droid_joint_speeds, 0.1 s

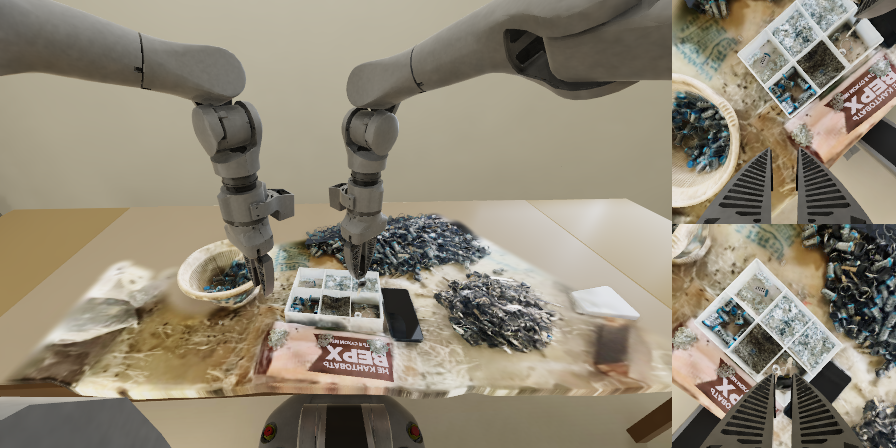R joints 30 -3 -133 -65 142 -68 -9, 261 -34 142, 0 0 -100, 64 -77 0, 21. L joints -33 42 123 -101 -126 73 17, 195 183 161, 0 0 -100, -71 -70 0, 32. Base. Camera -230 25 598, 84 0 -55, 0 -100 0

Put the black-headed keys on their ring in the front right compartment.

[-0.03, 0.00, -0.01, 0.00, -0.02, 0.04, 0.00, 0.87, 0.00, 0.00, 0.00, 0.00, 0.00, 0.00, 0.00, 0.72, 0.000, 0.000, 0.00]
